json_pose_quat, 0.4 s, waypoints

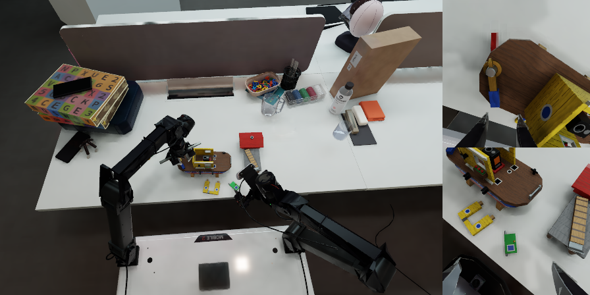R 206 -143 121, 59 43 -68, 59 -81 -1, 87. L 327 90 112, 1 -4 -100, 43 -90 4, 26. Camera -124 -36 981, 50 -3 -87, -7 -100 -1
{"right": {"position": [0.206, -0.143, 0.121], "rotation": [0.126, -0.873, -0.283, -0.378], "gripper": 0.087}, "left": {"position": [0.327, 0.090, 0.112], "rotation": [0.020, 0.975, 0.219, 0.002], "gripper": 0.026}}

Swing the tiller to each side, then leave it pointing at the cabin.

{"right": {"position": [0.208, -0.139, 0.121], "rotation": [0.129, -0.870, -0.288, -0.379], "gripper": 0.088}, "left": {"position": [0.326, 0.103, 0.080], "rotation": [-0.003, 0.973, 0.232, 0.001], "gripper": 0.025}}
